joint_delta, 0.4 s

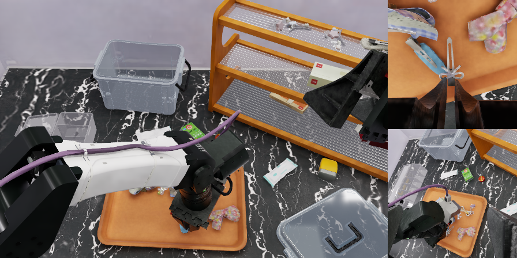R joints 5 47 63 -30 -21 27, 261 -205 362, 88 43 -21, 28 -82 -49, 92. L joints -54 115 82 -47 -7 -25, 225 2 36, 20 -6 -98, -47 -88 -4, 7. Camera -115 -3 734, 65 0 -76, 1 -100 0

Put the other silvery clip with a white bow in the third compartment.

L597422591338543712493
